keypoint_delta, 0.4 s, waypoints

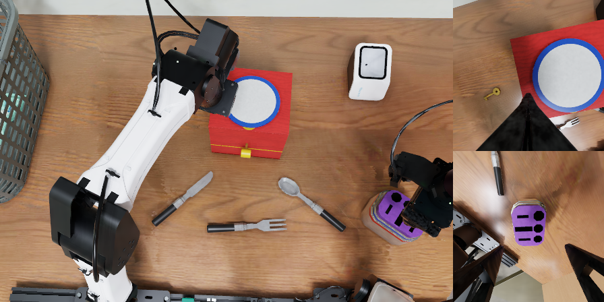R 368 726 160, 0 100 1, 61 -1 79, 90. L -28 702 379, 13 92 36, 94 -1 -33, 0. Camera 893, -1 94 35, 100 1 0

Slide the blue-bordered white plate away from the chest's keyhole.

R500500500497500496503500504 L507507498499502499499501500
